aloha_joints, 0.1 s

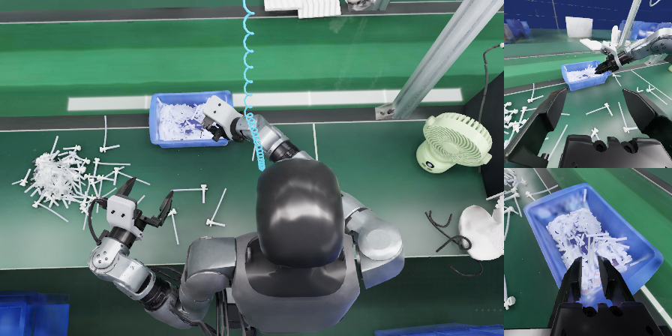R joints -85 18 18 66 3 31 24, 354 173 54, 37 66 -65, 87 -50 -1, 22. L joints 11 18 78 -41 -23 51 -83, 156 280 168, 90 -36 -25, -36 -93 6, 82. Camera -55 74 965, 31 0 -95, 0 -100 0
[0.188, 0.311, 1.369, -0.712, -0.403, 0.885, -1.456, 1.00, -1.478, 0.322, 0.314, 1.155, 0.049, 0.543, 0.424, 0.26]

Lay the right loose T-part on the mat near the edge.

[0.188, 0.311, 1.369, -0.712, -0.403, 0.885, -1.456, 1.00, -1.473, 0.295, 0.342, 1.061, 0.041, 0.623, 0.490, 0.26]
